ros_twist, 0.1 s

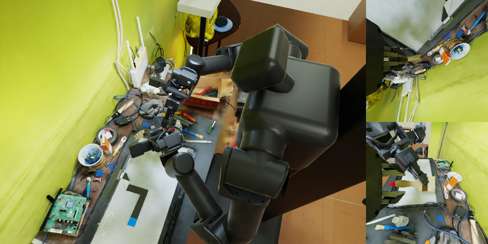R 339 20 218, 14 62 -78, 5 -79 -62, 44. L 406 70 171, 64 -35 -68, 46 -53 71, 12. Camera 95 436 1009, 20 -48 -85, -93 -37 0

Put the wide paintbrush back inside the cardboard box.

right_twist: {linear: {x: 0.005, y: 0.050, z: -0.061}, angular: {x: 0.00, y: 0.03, z: -0.02}}
right_gripper: {position: 0.045}
left_twist: {linear: {x: 0.002, y: 0.004, z: 0.001}, angular: {x: 0.00, y: 0.00, z: 0.00}}
left_gripper: {position: 0.000}
